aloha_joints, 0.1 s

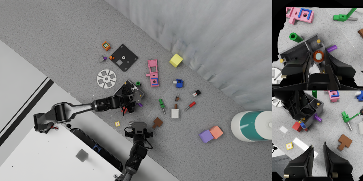R joints 14 79 -57 19 43 -29, 321 -167 85, 47 33 -82, 59 -81 1, 24. L joints -40 124 -116 9 58 -11, 427 -46 61, 46 -20 -87, -55 -83 -10, 35. Camera 274 -165 1503, 13 9 -99, 61 -79 1
[-0.697, 2.171, -2.016, 0.152, 1.015, -0.187, 0.36, 0.238, 1.379, -0.989, 0.338, 0.756, -0.507, 0.24]

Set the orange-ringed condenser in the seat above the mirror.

[-0.700, 2.140, -2.043, 0.143, 1.071, -0.179, 0.35, 0.238, 1.379, -0.989, 0.338, 0.756, -0.507, 0.24]
